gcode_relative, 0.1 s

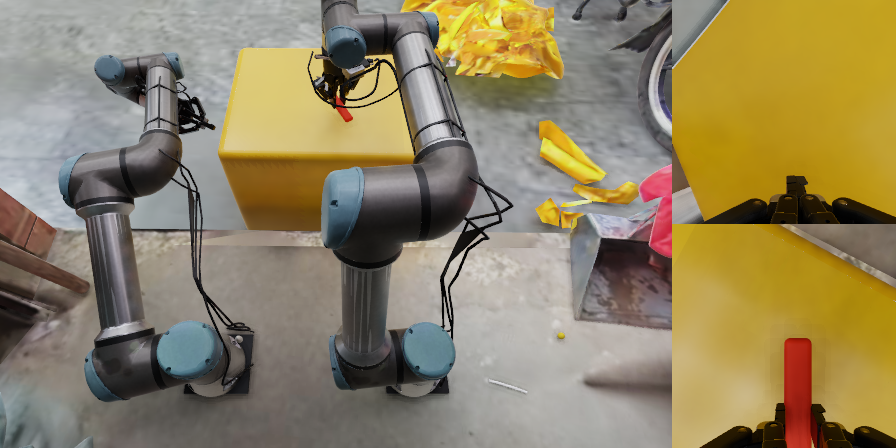R 631 -58 481, 0 0 -100, -47 88 0, 23. L 698 338 303, -32 -90 -30, 74 -44 52, 1. Camera -159 -43 1261, 47 -1 -88, 0 -100 1

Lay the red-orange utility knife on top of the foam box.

T1 G91 G1 X0.1 Y0.0 Z-2.0 A0.0 B0.0 C0.0 S0.0
T2 G91 G1 X0.0 Y0.0 Z0.0 A0.0 B0.0 C0.0 S0.2
